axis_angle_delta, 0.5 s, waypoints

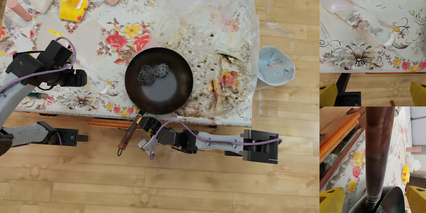R 70 45 114, 30 83 -47, 33 38 87, 67. L 221 328 230, 18 -7 -98, 5 -100 8, 79. Camera -3 1 1036, 17 -3 -98, 6 -100 4

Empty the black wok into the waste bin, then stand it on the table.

right position: 1.6 3.8 -2.1; rotation: -0.16 0.93 -0.32 0.8; gripper: 6.6
left position: -0.2 -0.6 0.7; rotation: -0.51 -0.27 -0.82 4.1; gripper: 8.0
